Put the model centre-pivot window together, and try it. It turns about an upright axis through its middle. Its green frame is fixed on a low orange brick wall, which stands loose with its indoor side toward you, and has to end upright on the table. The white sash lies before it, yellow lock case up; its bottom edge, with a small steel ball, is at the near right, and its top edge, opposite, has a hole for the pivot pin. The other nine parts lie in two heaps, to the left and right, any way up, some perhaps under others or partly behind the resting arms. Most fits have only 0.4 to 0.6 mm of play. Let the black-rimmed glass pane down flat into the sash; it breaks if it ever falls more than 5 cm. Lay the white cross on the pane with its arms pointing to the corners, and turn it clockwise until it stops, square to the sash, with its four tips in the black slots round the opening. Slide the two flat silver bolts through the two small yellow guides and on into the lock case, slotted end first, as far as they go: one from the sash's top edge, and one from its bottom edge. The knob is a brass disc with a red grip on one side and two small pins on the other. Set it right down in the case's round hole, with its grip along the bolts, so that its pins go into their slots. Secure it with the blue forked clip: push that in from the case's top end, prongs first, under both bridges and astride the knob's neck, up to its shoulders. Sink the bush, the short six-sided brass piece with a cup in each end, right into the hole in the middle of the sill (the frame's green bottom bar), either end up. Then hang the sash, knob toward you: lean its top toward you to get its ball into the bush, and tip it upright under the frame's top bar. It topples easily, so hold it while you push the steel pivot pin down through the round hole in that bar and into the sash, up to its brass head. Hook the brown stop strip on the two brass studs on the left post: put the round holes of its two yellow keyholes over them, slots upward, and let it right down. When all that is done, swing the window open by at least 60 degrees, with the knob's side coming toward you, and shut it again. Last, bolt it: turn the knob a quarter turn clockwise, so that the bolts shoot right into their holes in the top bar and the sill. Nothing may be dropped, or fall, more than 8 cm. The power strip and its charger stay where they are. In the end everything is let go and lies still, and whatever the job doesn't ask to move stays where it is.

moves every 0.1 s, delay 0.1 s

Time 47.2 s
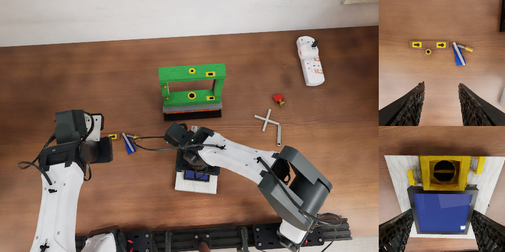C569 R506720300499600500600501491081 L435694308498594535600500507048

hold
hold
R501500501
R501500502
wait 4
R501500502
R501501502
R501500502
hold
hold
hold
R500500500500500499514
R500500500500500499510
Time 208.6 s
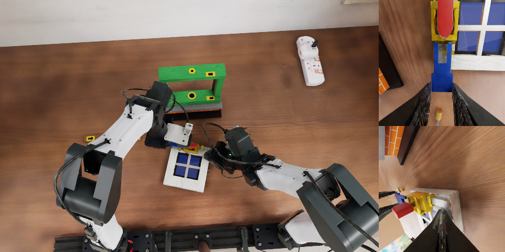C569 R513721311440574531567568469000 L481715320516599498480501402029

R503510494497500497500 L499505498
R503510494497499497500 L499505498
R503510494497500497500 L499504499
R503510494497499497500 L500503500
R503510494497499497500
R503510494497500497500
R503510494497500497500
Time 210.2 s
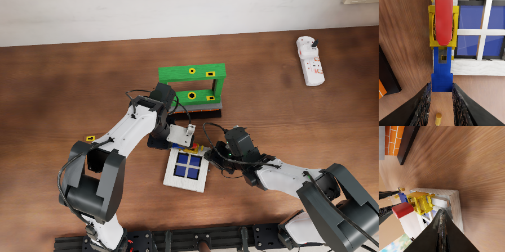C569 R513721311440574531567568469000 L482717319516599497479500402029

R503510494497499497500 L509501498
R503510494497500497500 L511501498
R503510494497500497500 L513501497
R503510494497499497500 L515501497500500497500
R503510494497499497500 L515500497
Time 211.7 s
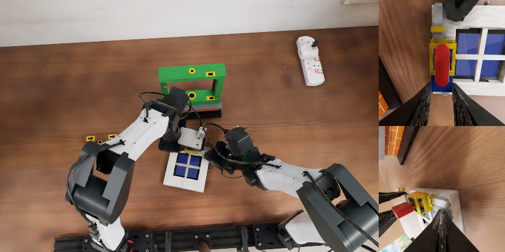C569 R513721311440574531567568469000 L491717318518598497480501402029

R503510494497500497500 L506499499
R503510494497499497500 L505499499
R503510494497500497500 L505499499
R503510494497499497500 L505499499
R503510494497499497500 L505499499
R503510494497499497500 L505499499
R503510494497499497500 L505499499
R503510494497500497500 L505499499
R503510494497499497500 L505498499
R503510494497500497500 L505499499
R503510494497500497500 L505499499
R503510494497499497500 L505498499500501498516
R503510494497499497500 L505498499500501498516
R503510494497500497500 L499499501500500499509
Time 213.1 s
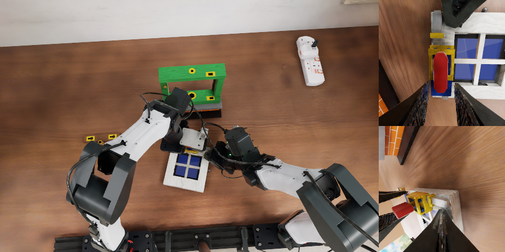C569 R513721311440574531567568469000 L493717317519598497480501402035

R503510494497500497500 L489500507502497502500
R503510494497499497500 L487500508502497503500
R503510494497499497500 L487500507502498504500
R503510494497500497500 L486496506502498504500
R503510494497500497500 L486491504501499505500
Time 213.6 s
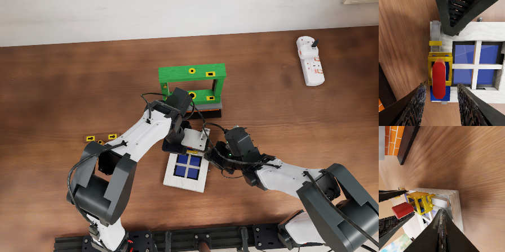C569 R513721311440574531567568469000 L494717316522597496479501402044

R503510494497499497500 L488487504501499504500
R503510494497499497500 L492483506503500503500
R503510494497500497500 L495485506504500501500
R503510494497499497500 L497488505504500501500
R503510494497499497500 L498488504504501500500
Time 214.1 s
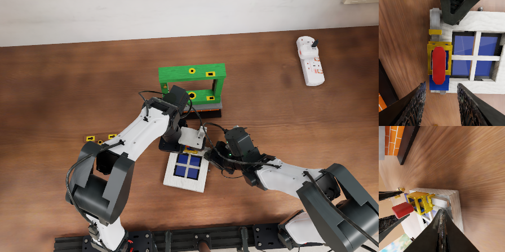C569 R513721311440574531567568469000 L491716316518598495481498402044

R503510494497499497500 L498488504504501500500
R503510494497499497500 L498488504503501500500
R503510494497499497500 L498488504503501500500
R503510494497500497500 L499489505504501499500
R503510494497500497500 L500492504503501499500
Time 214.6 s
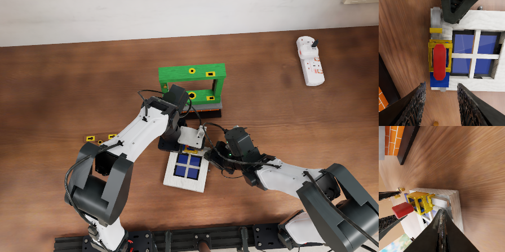C569 R513721311440574531567568469000 L491714317518598496481499402044

R503510494497500497500 L500497501
R503510494497500497500
R503510494497499497500
R503510494497499497500
R503510494497499497500
R500495498499499499500 L495504496501495503495
R497481502501500500500 L489507493503490505495
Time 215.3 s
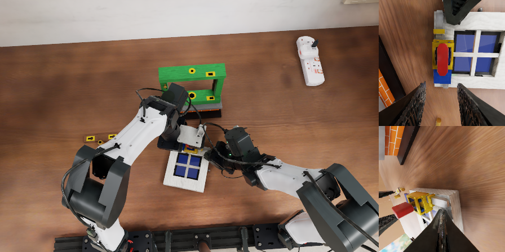C569 R513721311440574531567568469000 L491713318518598498480502402043

R495471506503500501500 L486509489503487506495
R507468513508499498500 L484509487503484507495
R518463524513499495500 L483509490504482507500
R521465527516499494500 L485508491504483506500
R527466530518497492500 L485507492504483506500
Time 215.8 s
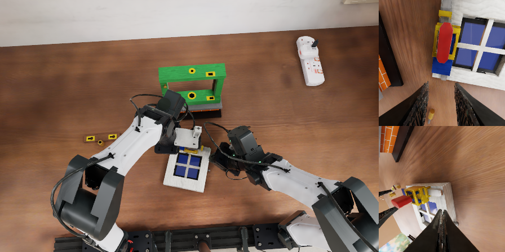C569 R518718309445579528572562468000 L485713317512599508495509401036

R532467529518496489500 L484507492505482506500
R532468529517496488500 L485507492504483505500
R532465530518494487500 L484506492505483505500
R535465529517493486500 L485507492506482505500
R534466528516493486500 L485507492506483504500
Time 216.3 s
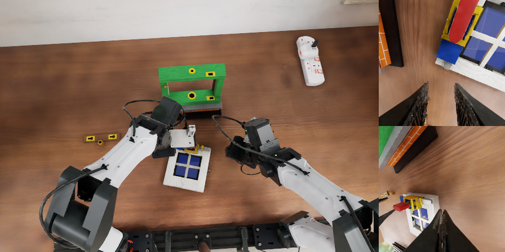C569 R530713313455583534580554475000 L481713317506598518512517402036

R536467527515492485500 L485506493506482504500
R539469526513492483500 L485505494507482504500
R537471524512492484500 L487504495507483503500
R538472524511491484500 L487504494507483503500
R542474523509490483500 L486504495508482502500
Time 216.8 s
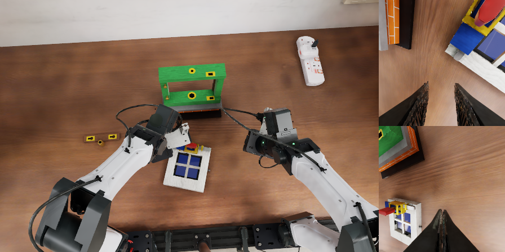C569 R546707319470588537592537485000 L475713317498595530533529410036

R539475522508491484500 L487505494507484502500
R540475522506490483500 L486505494508483502500
R542476520504489483500 L486504495508483501500
R540477521504490484500 L487504495508484501500
R541475522504489484500 L486505494508483501500
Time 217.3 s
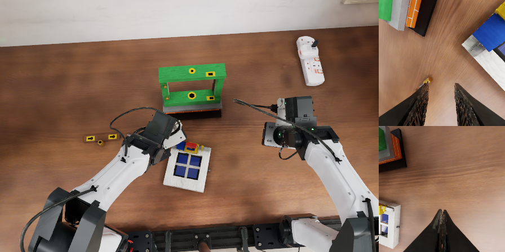C569 R561702323484592535598519495000 L471712318491591541549540422036

R542474521502489484500 L485507493508483501500
R543473521502489484500 L485507492508484501500
R530477517503491488500 L483507492509482501500
R517483512504494492500 L482506492511480500500
R509487508504496496500 L480506492513478499500
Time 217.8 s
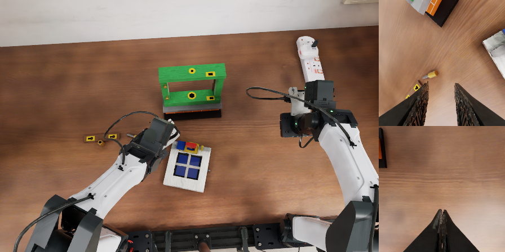C569 R574697328494594532600504505000 L467712319484586549561547437036

R507488508503499497500 L479506491514477499500
R507488508503500498500 L478506491514477498500
R507487508504500498500 L477506491514477498500
R505489506503500499500 L476505491515477498500
R503493503 L475505491515476498500
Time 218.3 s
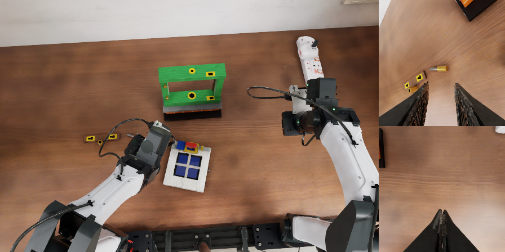C569 R575696329496594534600501508000 L459712318472575559577554468036

R501495502 L475505491515476497500
R501497501 L476505491516477497500
L476505490516478497500
L475507489516478497500
L475507489516479497500
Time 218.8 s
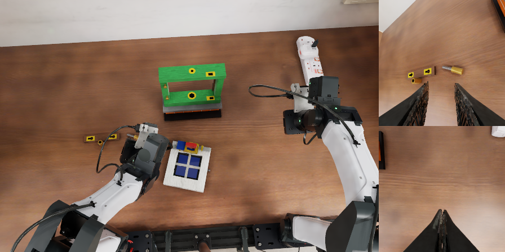C569 R576694330497594534600500509000 L453711319460563567585552501036

L475509488515479497500
L474511486514479497500
L473510486514479497500
L472509486515479497500
L472509486516479497500
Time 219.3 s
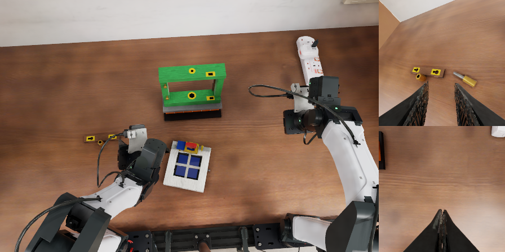C569 R576694330497594534600500508000 L448711319451552570586542529036

L472510485515480497500
L471510484515480497500
L472509484515481497500
L473509484515481497500
L473510484515482497500
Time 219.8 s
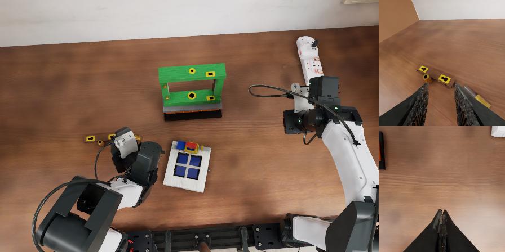C569 R576694330497594534600500508000 L441710319440538570580522557036

L473510484515482497500
L474514485510485498500
L476516486506488500500
L480516488503491501500
L483516487499493502500
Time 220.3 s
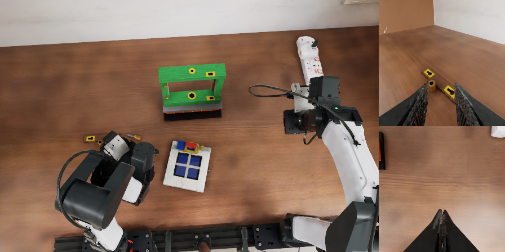C569 R576694330497594535600500508000 L433711320429526566568498574036

L487514487497495502500
L489513489497497502500
L490513491497498502500
L490515492495498503500
L491515492493499503500
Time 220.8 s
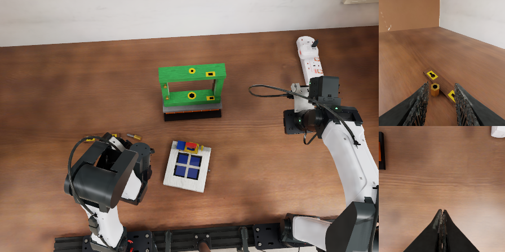C569 R576694330497594535600500508000 L429713320426524563564494577036

L495513493494500502500
L497510494495501501500
L499509494496501501500
L498509494496500501500
L498509493496500501500
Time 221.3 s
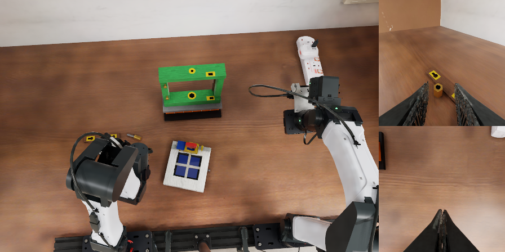C569 R576694330497594535600500508000 L428714320426524562563496577036

L498510493496500501500
L499508494496500501500
L499505495497500501500
L499503496
L499502496
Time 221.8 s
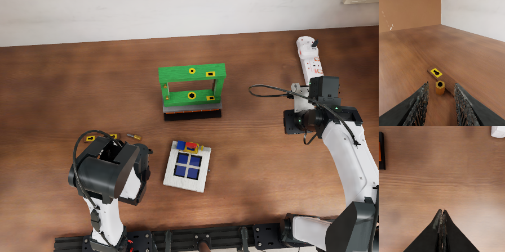C569 R576694330497594535600500508000 L428716319425525562563498577036

L500501498
L500500499
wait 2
L497504502500498500500
L494507505500496501500
L492508507501495501500
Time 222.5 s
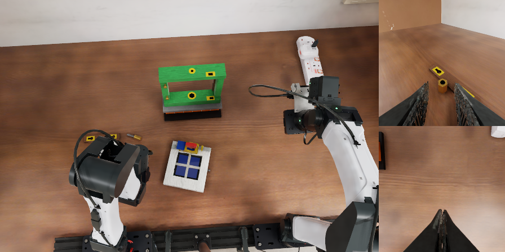C569 R576694330497594535600500508000 L427718318425526561563501578036

L493504509503495500500
L494501509503496500500
L494501508503497501500
L494502509503498501500
L494503508
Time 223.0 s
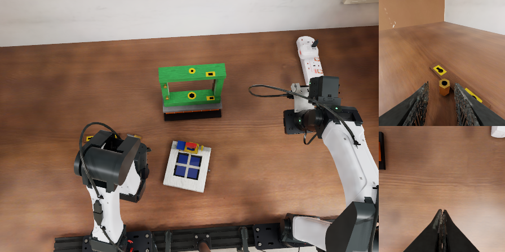C569 R576694330497594535600500508000 L425721320423526558560501580036

L496501508
L498500508
L500499507
L501498507
L501498507
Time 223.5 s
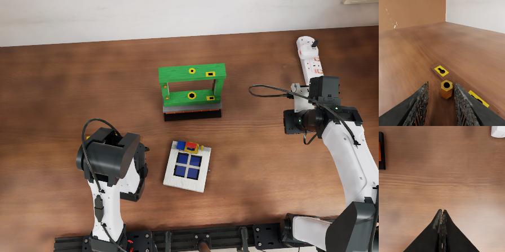C569 R576694330497594535600500508000 L423722320422525557559503580036

L501498507
L500498505
L500499503
hold
hold
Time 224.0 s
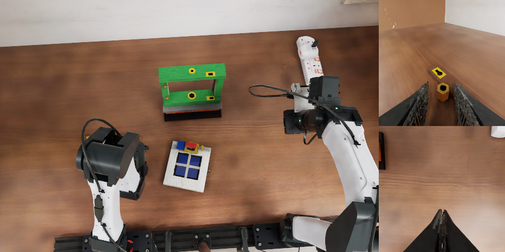C569 R576694330497594535600500508000 L423722321422525557560501580036

L500500500500500500494
L500500500500500500494
L500500500500500500488
L500500500500500500488
L500500500500500500488
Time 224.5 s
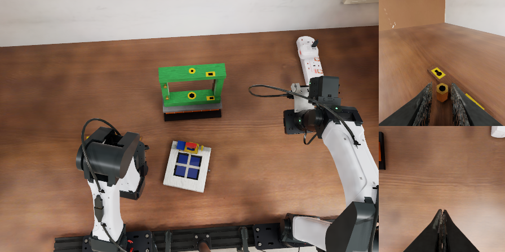C569 R576694330497594535600500508000 L423722322422525558560501580026

L500500500500500500489
L500500500500500500491
L500500500500500500492
L500500500500500500495
L500500500500500500504
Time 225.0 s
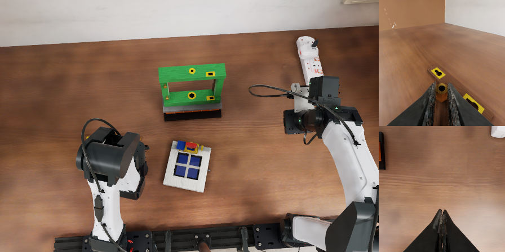C569 R576694330497594535600500508000 L423722322422525558560501580016

hold
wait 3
L499489495
L498477491499500500500
L511473498500503499500
L525472510505507498500
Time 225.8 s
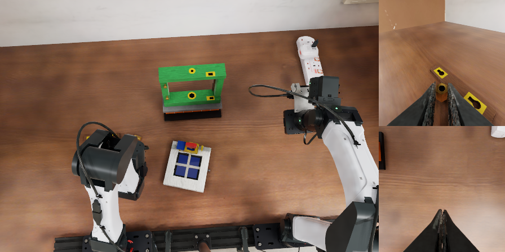C569 R576694330497594535600500508000 L423720320422527557560505580016

L535478516506510497500
L532483515506508497500
L534480516507509497500
L538480515507510497500
L544479515506512497500
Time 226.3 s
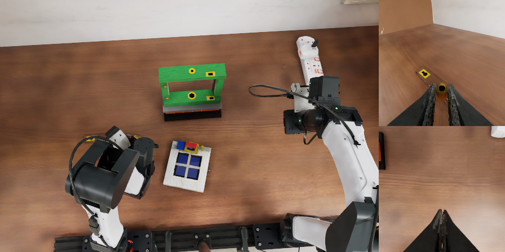C569 R576694330497594535600500508000 L434715325430527566569504572016

L535481512505509497500
L535480512505509496500
L539479513505511496500
L546477515505513496500
L536481512505510496500
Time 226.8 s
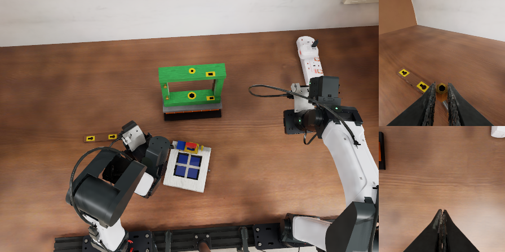C569 R576694330497594535600500508000 L448711329441528576580504561016

L536482512504510497500
L539482512503511498500
L547479514503514498500
L536481511503511498500
L536482511502511498500
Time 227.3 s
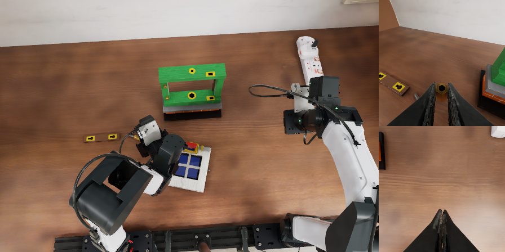C569 R576694330497594535600500508000 L462708334453528584587502548016

L540483511502513499500
L549481514502515498500
L537484510502512499500
L537485509501512499500
L540485509501513499500
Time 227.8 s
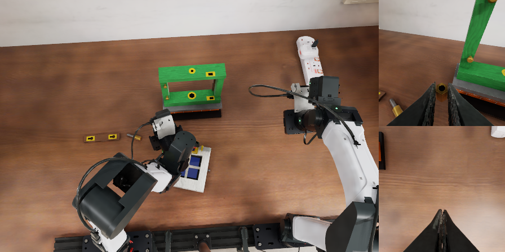C569 R576694330497594535600500508000 L475704338466528589593501535016

L549482512502515499500
L539485509502512499500
L539488508500512500500
L539491508499512501500
L542489509500513500500
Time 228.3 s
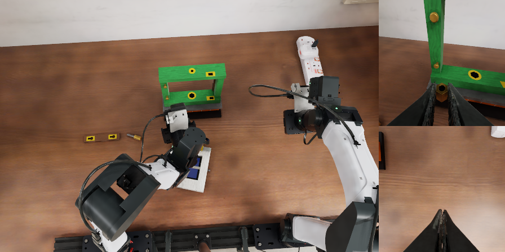C569 R576694330497594535600500508000 L488700343479528594598500522016

L537490507501512500500
L528494509500510500500
L522497511500508501500
L519497512500506500500
L517498510500505500500
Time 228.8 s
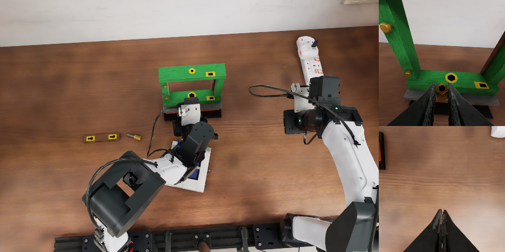C569 R576694330497594535600500508000 L498698347490528596599500511016

L513497509501504500500
L509498509501503500500
L505498509
L503497511
L503495511
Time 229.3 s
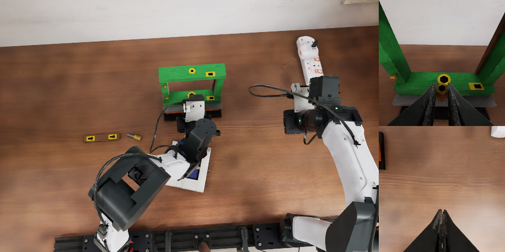C569 R576694330497594535600500508000 L501700350493528596600502507016

L504495508
L504494505
L504494503
L504494503
L504494503
L504494503
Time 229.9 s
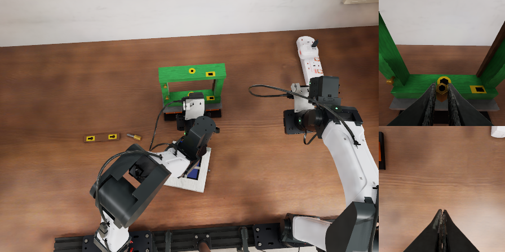C569 R576694330497594535600500508000 L501700351493528596600502507016

L503495502
L502497501
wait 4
L500501503
L500501506
L500503509
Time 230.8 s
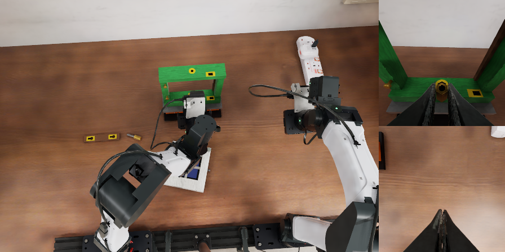C569 R576694330497594535600500508000 L502698353494527596600500506016

L498505510
L498504507
L498504506
L498503507
L498503507
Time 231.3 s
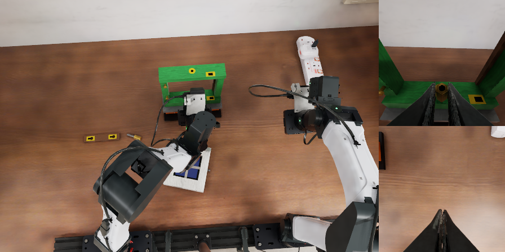C569 R576694330497594535600500508000 L502699355494527596600500506016

L498504507
L499504507
L498504507
L498503504
L498502502
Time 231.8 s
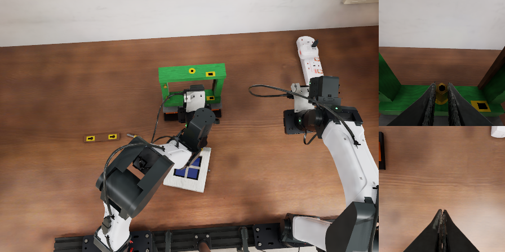C569 R576694330497594535600500508000 L502700358494527596600500507016

L499501501
L499501501
L498501501
L498502501
L498502500
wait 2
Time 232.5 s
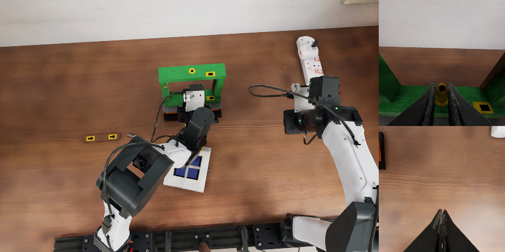C569 R576694330497594535600500508000 L502700359493527596600501507016

hold
L500502500
L500504500499500500500
L500504500
L500502500
hold
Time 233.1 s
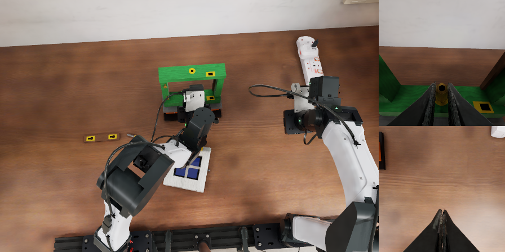C569 R576694330497594535600500508000 L502701359493527596600501507016

hold
L500502500
L500503501
L500504501
L500504501
L500504501
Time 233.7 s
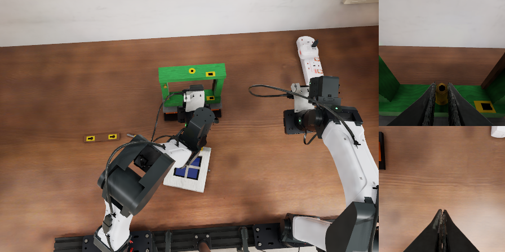C569 R576694330497594535600500508000 L502702359493528596600501507016

L500505501
L500506500
L500507500
L500504500
hold
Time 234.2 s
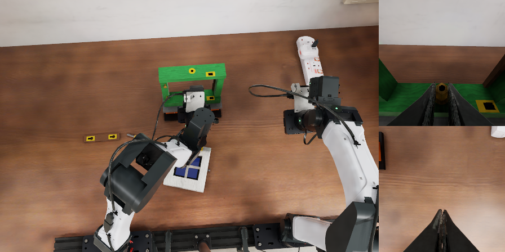C569 R576694330497594535600500508000 L502704359493528596600501507016

hold
hold
L500501500500500500515
L500501500500500500515
L500501499499500500510
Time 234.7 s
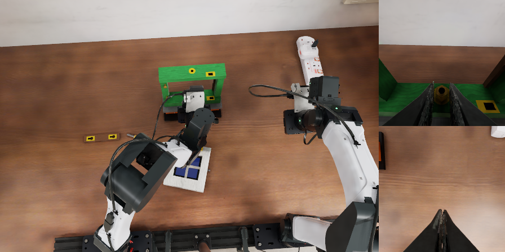C569 R576694330497594535600500508000 L502704359493528596600501507020

hold
hold
hold
hold
hold
